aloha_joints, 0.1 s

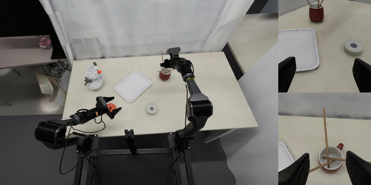R joints 1 92 -76 7 32 -11, 462 -260 265, 73 10 -67, 14 -99 0, 51. L joints -14 78 -8 53 -52 -21, 214 104 165, 52 -78 -34, -83 -56 0, 84. Camera -187 -41 1041, 48 -1 -88, -4 -100 -1
[-0.250, 1.358, -0.143, 0.922, -0.902, -0.364, 0.84, 0.012, 1.602, -1.333, 0.114, 0.562, -0.188, 0.51]

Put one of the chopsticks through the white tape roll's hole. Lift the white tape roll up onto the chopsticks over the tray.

[-0.360, 1.480, -0.221, 0.901, -0.911, -0.334, 0.90, 0.010, 1.721, -1.456, 0.158, 0.570, -0.239, 0.43]
